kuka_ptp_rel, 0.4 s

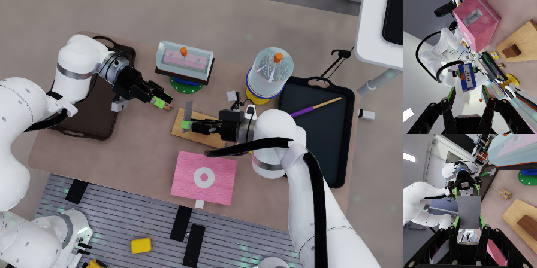R joints 41 -3 -13 -134 96 121 -62, 439 18 213, 0 96 -28, 41 -25 -88, 55. L joints -13 17 8 -114 -78 81 -102, 488 98 223, -32 -94 -11, 54 -9 -84, 73. Camera 232 -73 1048, 21 5 -98, 22 -98 0

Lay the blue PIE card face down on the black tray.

R: PTP_REL {A1 -1.84, A2 -5.49, A3 -0.82, A4 -4.14, A5 -11.11, A6 6.11, A7 9.70}
R: GRIP(14.8)
L: PTP_REL {A1 -5.86, A2 0.71, A3 -1.69, A4 3.66, A5 5.94, A6 9.31, A7 3.80}
L: GRIP(73.0)
